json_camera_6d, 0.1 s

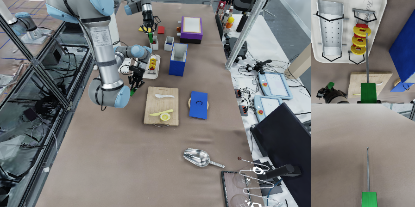R -170 -105 1208, -35 91 21, -88 -40 27, 26. L -39 -525 1243, 14 97 18, 99 -14 -4, 26. Camera 994, 1 -57 -82
{"right": {"position": [-0.170, -0.105, 1.208], "rotation": [-0.331, 0.089, -0.939, -0.877, -0.397, 0.272], "gripper": 0.026}, "left": {"position": [-0.039, -0.525, 1.243], "rotation": [0.015, -0.188, 0.982, 0.989, -0.139, -0.042], "gripper": 0.026}}

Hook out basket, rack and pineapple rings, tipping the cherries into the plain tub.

{"right": {"position": [-0.180, -0.088, 1.206], "rotation": [-0.318, 0.015, -0.948, -0.872, -0.398, 0.286], "gripper": 0.000}, "left": {"position": [-0.039, -0.525, 1.243], "rotation": [0.017, -0.188, 0.982, 0.989, -0.140, -0.044], "gripper": 0.000}}
